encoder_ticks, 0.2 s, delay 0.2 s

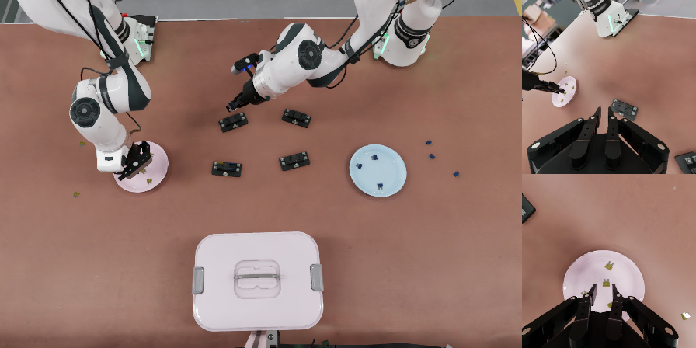R joints 23 17 -8 -138 5 154 -33, 477 -399 43, -1 0 -100, 71 -71 0, 35. L joints -19 31 -44 -121 -30 169 113, 316 -87 147, -11 -60 -79, -70 61 -37, 18. Camera 869 28 1034, -35 -3 -94, -1 100 -2
2315,2238,1957,480,2102,3800,1669,35,1835,2398,1550,675,1707,3974,3329,18

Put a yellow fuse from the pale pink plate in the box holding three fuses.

2310,2279,1965,494,2115,3832,1663,35,1835,2398,1550,676,1707,3974,3329,18
